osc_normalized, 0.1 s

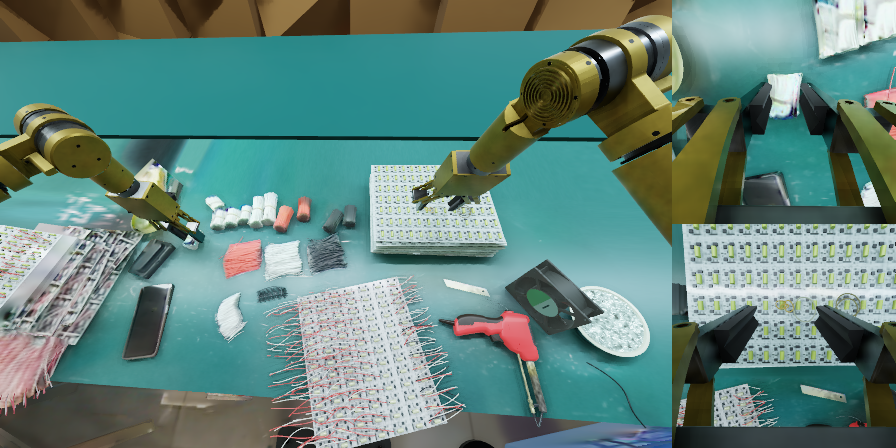R 671 -242 119, 33 0 -94, 1 -100 0, 60. L 622 369 27, 10 -1 -99, -8 -100 0, 29. Camera 296 -59 626, 53 7 -84, 6 -100 -4

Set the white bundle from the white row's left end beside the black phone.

[0.000, 0.000, 0.000, 0.000, 0.000, 0.000, -0.36, -0.001, -0.001, 0.032, 0.000, 0.000, 0.000, 0.71]
